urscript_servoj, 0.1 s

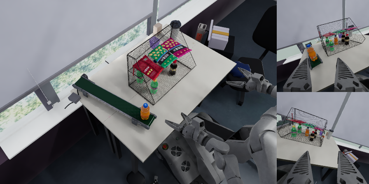R joints -156 5 5 -168 -20 -23 17, 361 -252 233, 93 2 -36, 14 -94 31, 119. L joints 165 43 -22 -158 -27 12 31, 369 279 203, 93 0 -36, -9 -97 -23, 119. Camera 22 820 1330, 46 -35 -82, -60 -80 1
servoj([-2.7249, 0.0820, 0.0897, -2.9355, -0.3569, -0.4049, 0.2908]) # right
rq_move(2) # right
servoj([2.8875, 0.7569, -0.3773, -2.7554, -0.4765, 0.2127, 0.5324]) # left
rq_move(3) # left

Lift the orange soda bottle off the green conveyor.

servoj([2.7423, 0.6780, -0.3122, -2.5756, -0.5091, 0.0949, 0.4393]) # left
